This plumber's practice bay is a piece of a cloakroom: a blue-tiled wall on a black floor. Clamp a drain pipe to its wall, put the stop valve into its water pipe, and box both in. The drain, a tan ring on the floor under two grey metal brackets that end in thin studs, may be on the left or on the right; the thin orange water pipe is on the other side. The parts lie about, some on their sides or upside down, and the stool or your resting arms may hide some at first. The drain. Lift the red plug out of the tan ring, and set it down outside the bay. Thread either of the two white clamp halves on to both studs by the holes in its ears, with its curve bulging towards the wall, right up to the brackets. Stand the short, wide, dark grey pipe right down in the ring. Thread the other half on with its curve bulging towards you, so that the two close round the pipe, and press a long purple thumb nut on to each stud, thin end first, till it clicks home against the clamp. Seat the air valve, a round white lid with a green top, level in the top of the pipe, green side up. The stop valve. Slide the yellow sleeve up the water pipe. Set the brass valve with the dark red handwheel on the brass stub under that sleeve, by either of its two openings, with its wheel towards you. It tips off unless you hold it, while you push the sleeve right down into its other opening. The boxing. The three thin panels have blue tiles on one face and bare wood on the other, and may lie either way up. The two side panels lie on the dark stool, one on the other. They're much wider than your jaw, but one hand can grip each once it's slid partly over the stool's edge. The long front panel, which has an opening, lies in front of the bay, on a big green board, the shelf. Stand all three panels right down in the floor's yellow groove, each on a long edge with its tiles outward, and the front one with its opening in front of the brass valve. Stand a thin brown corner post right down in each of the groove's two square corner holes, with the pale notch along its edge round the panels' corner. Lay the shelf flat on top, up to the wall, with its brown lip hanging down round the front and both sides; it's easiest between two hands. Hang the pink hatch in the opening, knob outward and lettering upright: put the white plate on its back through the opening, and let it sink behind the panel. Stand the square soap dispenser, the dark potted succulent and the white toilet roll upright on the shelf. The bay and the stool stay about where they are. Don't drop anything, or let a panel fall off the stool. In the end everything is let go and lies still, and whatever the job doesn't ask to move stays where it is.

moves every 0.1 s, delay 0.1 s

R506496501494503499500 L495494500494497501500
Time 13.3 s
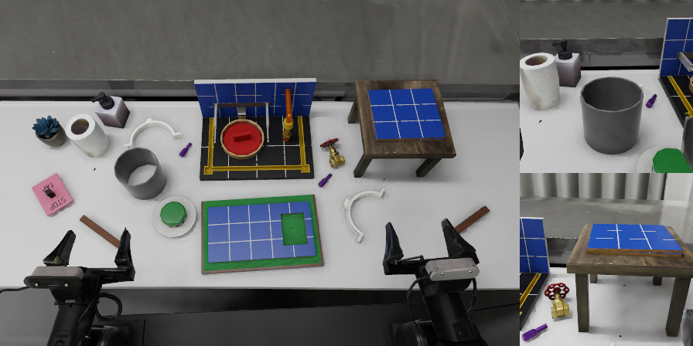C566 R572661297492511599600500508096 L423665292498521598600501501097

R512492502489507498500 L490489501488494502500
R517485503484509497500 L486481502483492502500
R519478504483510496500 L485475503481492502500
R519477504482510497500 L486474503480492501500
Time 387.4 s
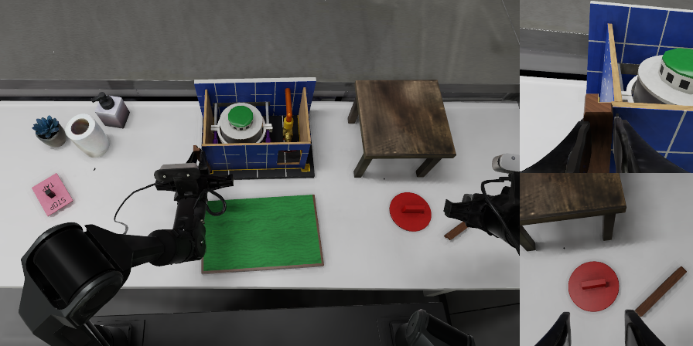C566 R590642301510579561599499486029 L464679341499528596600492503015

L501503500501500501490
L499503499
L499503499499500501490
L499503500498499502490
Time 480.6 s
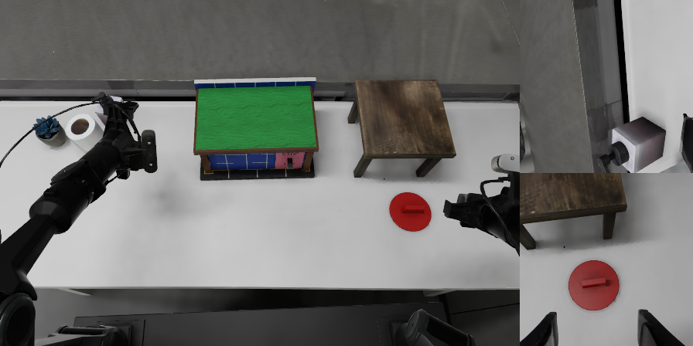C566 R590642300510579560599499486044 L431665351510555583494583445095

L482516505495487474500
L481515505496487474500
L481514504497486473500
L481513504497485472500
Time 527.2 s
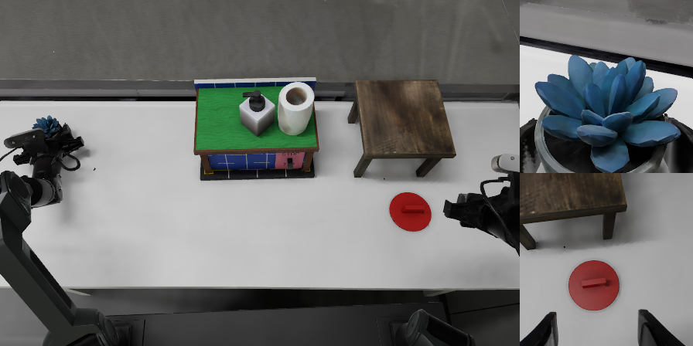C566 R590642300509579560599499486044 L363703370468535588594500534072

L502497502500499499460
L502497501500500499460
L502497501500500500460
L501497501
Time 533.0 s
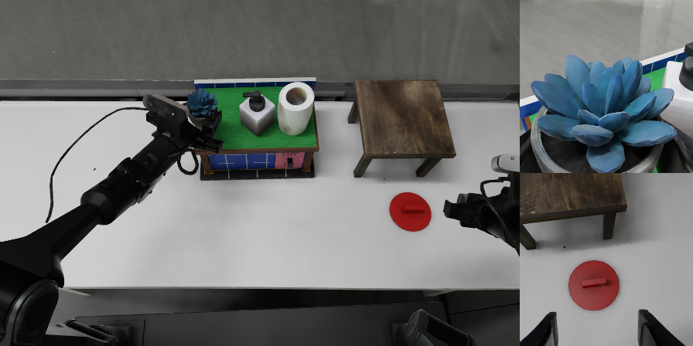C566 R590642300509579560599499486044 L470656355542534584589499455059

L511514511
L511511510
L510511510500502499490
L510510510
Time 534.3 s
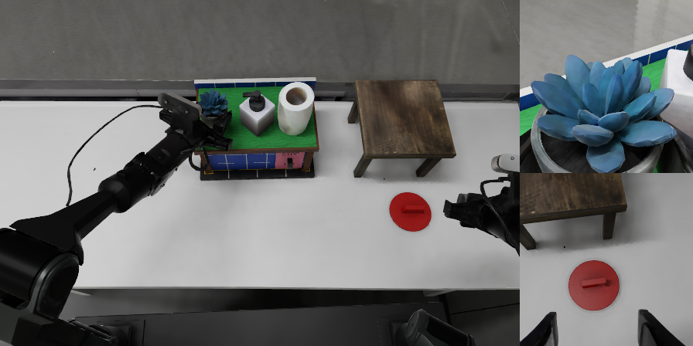C566 R590642300509579560599499486044 L475662359544535583588499453059

hold
hold
hold
hold
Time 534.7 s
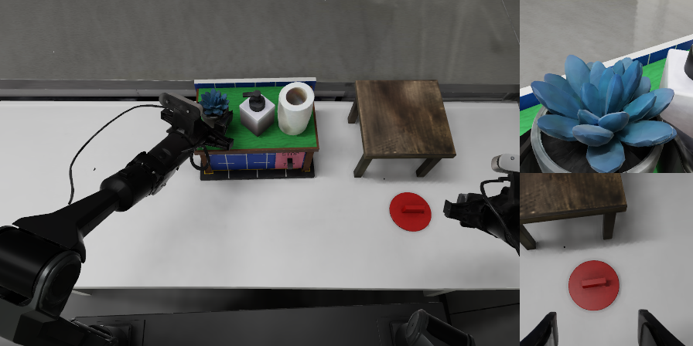C566 R590642300509579560599499486044 L475662359544535583588499453059

hold
L500503500
L500506500
L500506500
L500509500
L500510499
L499510498
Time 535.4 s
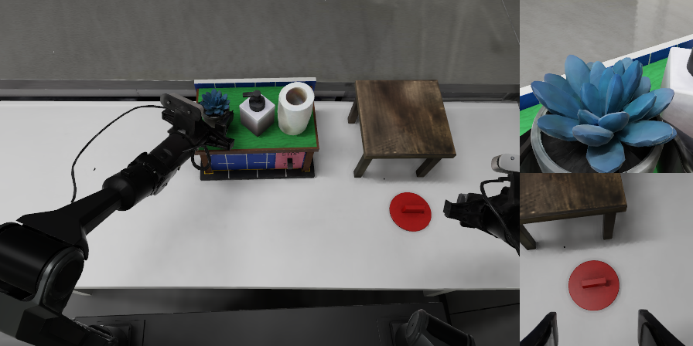C566 R590642300509579560599499486044 L475663360544534583588499453059

L499510498
L499511498
L499510498
L499511498
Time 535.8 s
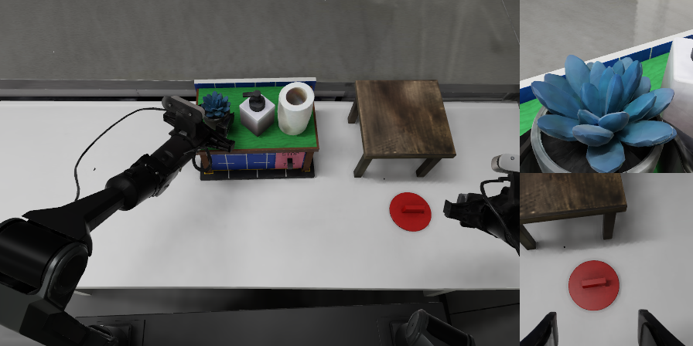C566 R590642300509579560599499486044 L476665360545534583588499453059

L499511498
L499510498
L499510497
L499510497
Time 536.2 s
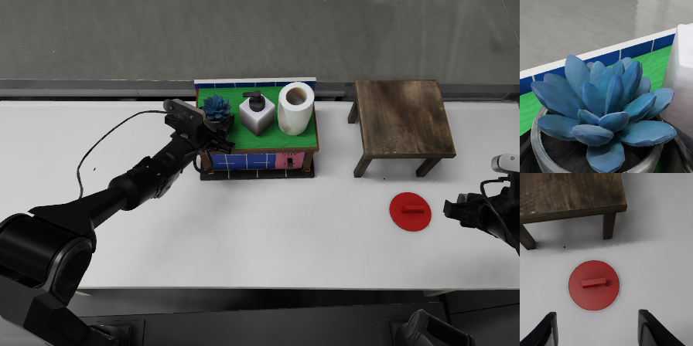C566 R590642300509579560599499486044 L476668360545534583588499453059

L498511497
L498511497
L498511496497500502490
L497511496497500502490
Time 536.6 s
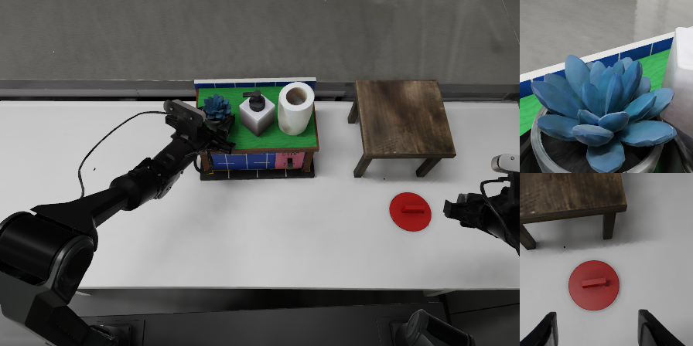C566 R590642300509579560599499486044 L476668361545532583588499453059

L497511496497500502490
L497511496497500502490
L497511497497500502490
L497510497497500501490
L500500500500500500490
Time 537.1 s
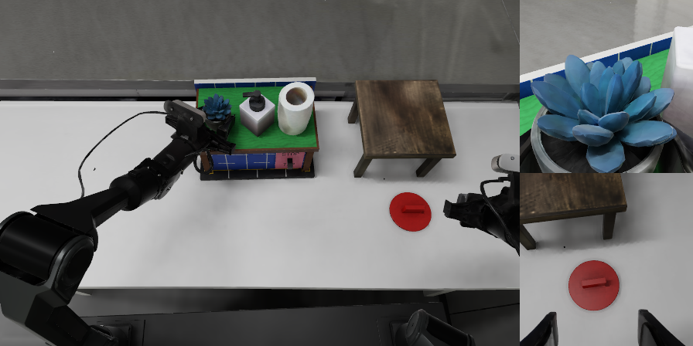C566 R590642300509579560599499486044 L476668361545532583588500452059

hold
hold
hold
L500501500500500500514
L500501500500500500514
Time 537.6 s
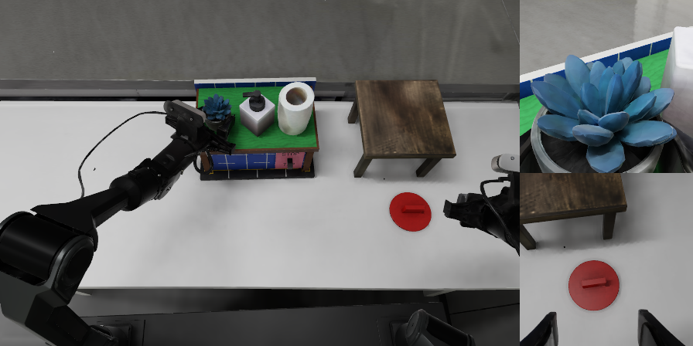C566 R590642300509579560599499486044 L476668360545532583588500452060

L500501500500500500511
L500498501
L500497501
L500497501
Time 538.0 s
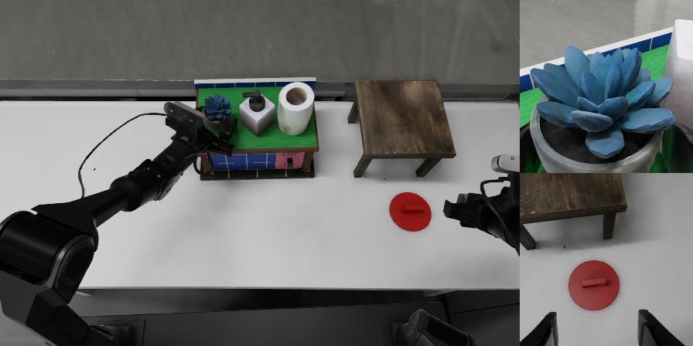C566 R590642300509579560599499486044 L476669360545533583588499452071

L497495497
L494494493
L492492488
L491489485
L486486483501499500500
L483484482
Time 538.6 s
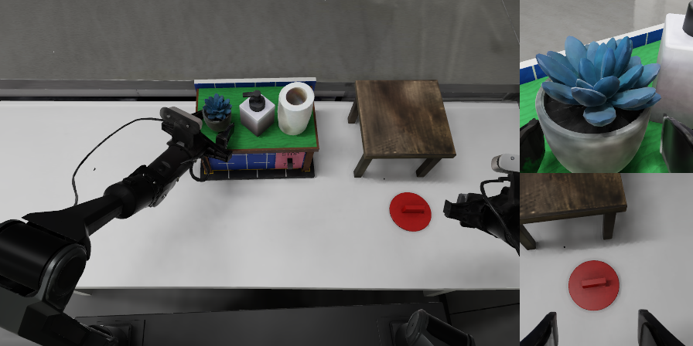C566 R590642300509579560599499486044 L474668356545533583588500452071

L477482486501496500500
L473482490501494501500
L467481491501492502500
L463480490501491503500
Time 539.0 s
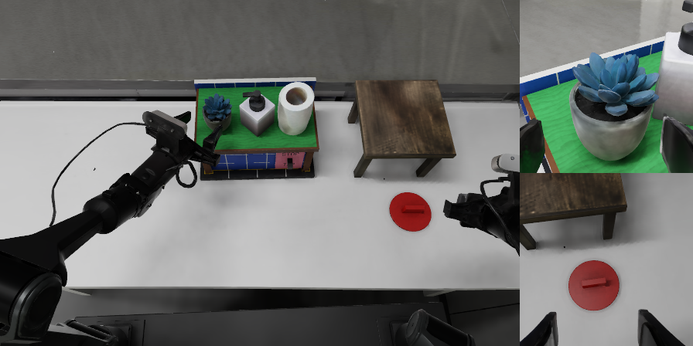C566 R590642300509579560599499486044 L467661351542531585589501455071

L460481488500490503500
L460483487499489503500
L465487488499490503500
L463491488497490503500
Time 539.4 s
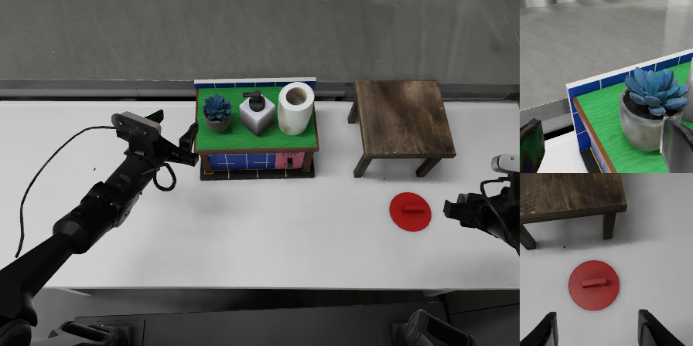C566 R590642300509579560599499486044 L456652346532530590593505465071

L461494487496489504500
L458495487495488504500
L470500491496492503500
L470505494494491503500
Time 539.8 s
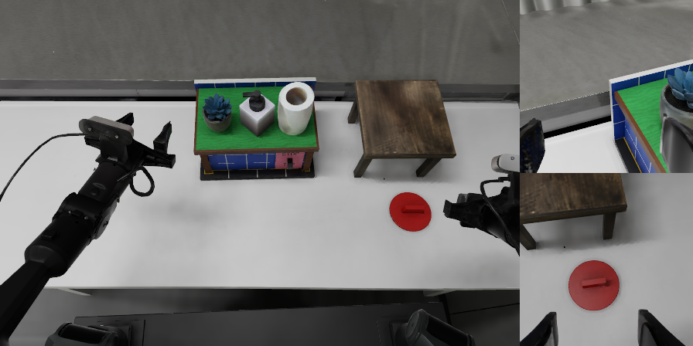C566 R590642300509579560599499486044 L445647342522531593596507474071

L467508495492489504500
L461509495490487505500
L458508496490486505500
L458505492489487504500
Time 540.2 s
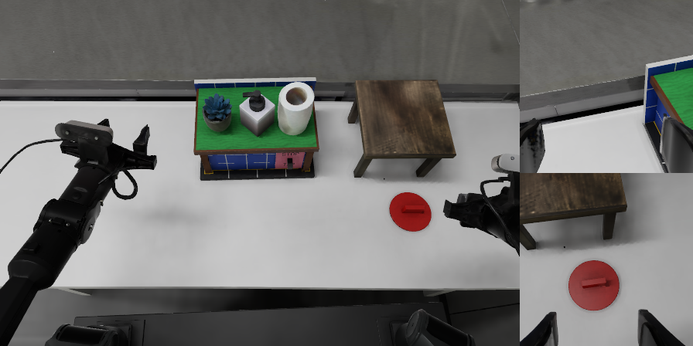C566 R590642300509579560599499486044 L433646338509537592599510487071

L458504488487487503500
L466505488488490502500
L468506484487491501500
L467506479486491500500
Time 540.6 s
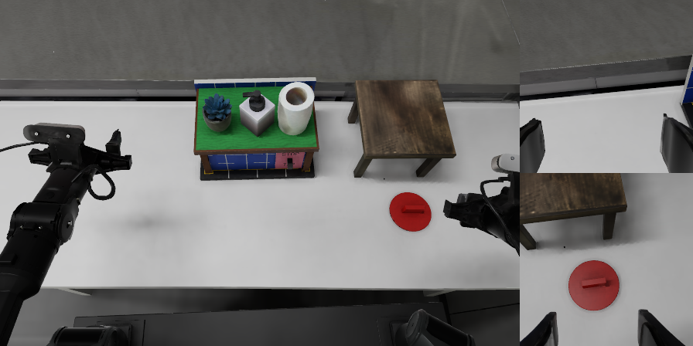C566 R590642300509579560599499486044 L421645333495546589599512500071

L470506479486491499500
L473506475485491498500
L475506470484491497500
L475507466482491497500
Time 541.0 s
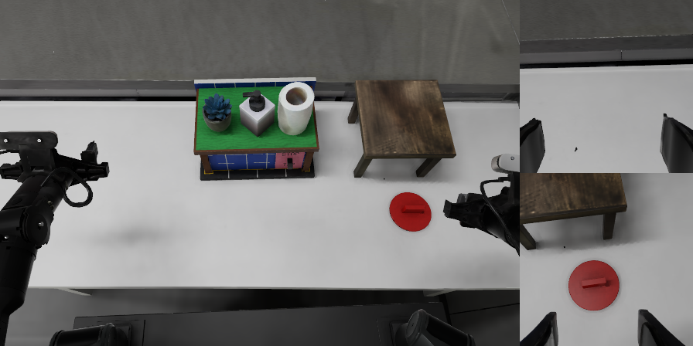C566 R590642300509579560599499486044 L413644326488555583599511507071

L482507462482493495500
L488507462483495494500
L494507465484497494500
L497508471485498494500
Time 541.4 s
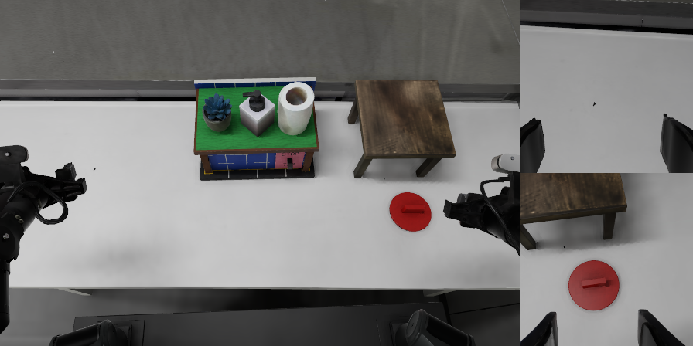C566 R590642300509579560599499486044 L406642312483567572598509516071

L500510476486500494500
L503511481487500493500
L505512485489501493500
L505512488490501493500
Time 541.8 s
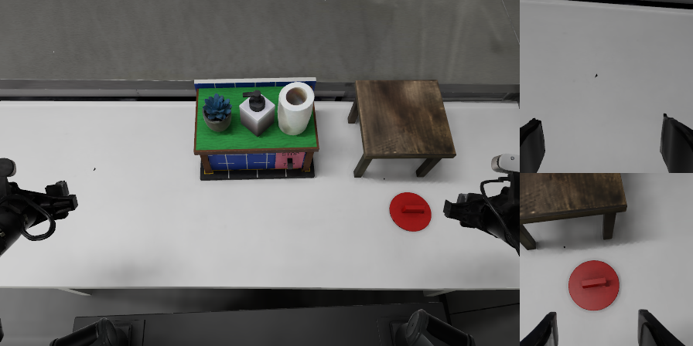C566 R590642300509579560599499486044 L406641304484573567598507516071

L504512491490501493500
L505511492490501493500
L505511493490501493500
L505512492490501493500
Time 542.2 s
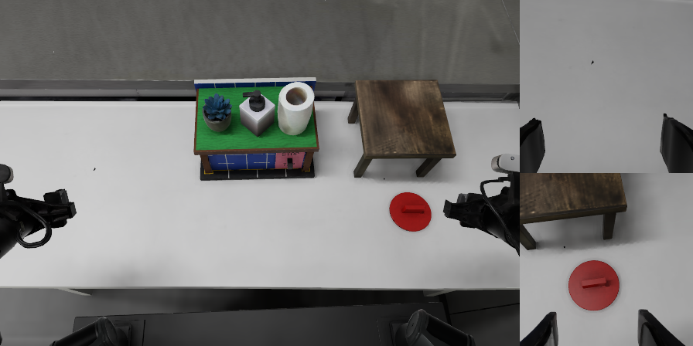C566 R590642300509579560599499486044 L407640300486576563599505515071

L504512494491501493500
L504512496492501494500
L504512499493501494500
L503511500493501494500
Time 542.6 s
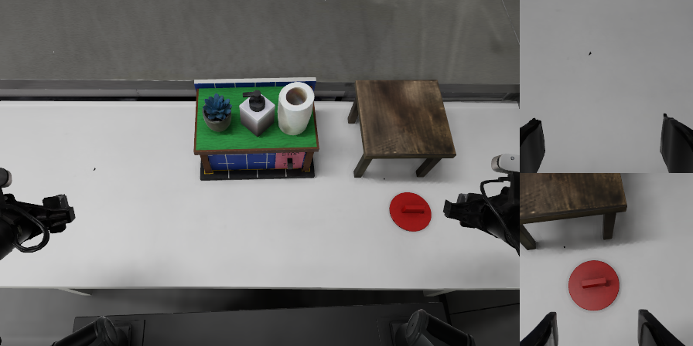C566 R590642300509579560599499486044 L407640298488578562599504515071

L503512501493501494500
L503512501493501495500
L503509501495500496500
L501507501496500497500
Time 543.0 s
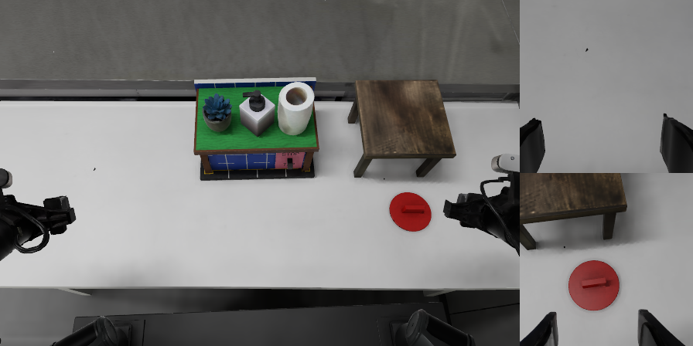C566 R590642300509579560599499486044 L408641297489579560599502515071

L501505501498500498500
L501503500
hold
hold
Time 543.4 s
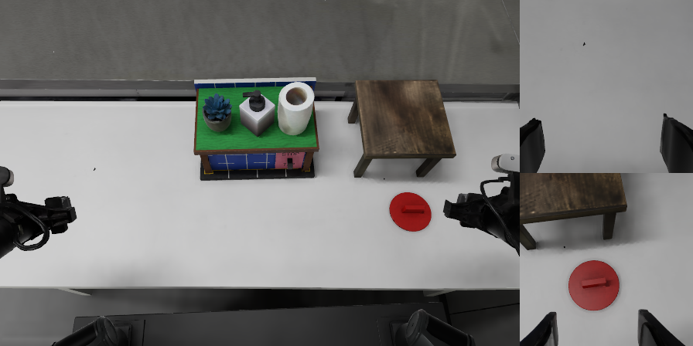C566 R590642300509579560599499486044 L408642297491581558599501515071

hold
hold
hold
hold
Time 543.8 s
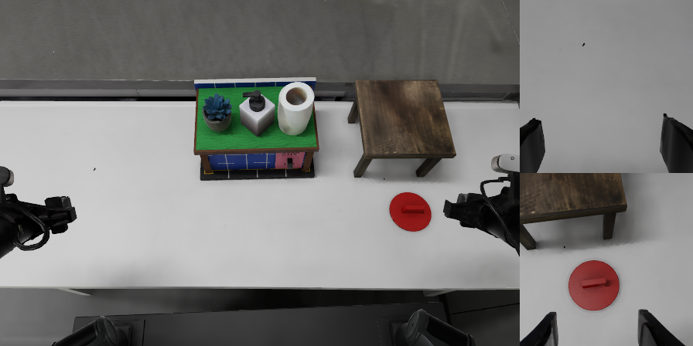C566 R590642300509579560599499486044 L408642297491581559599501515071

hold
hold
hold
hold
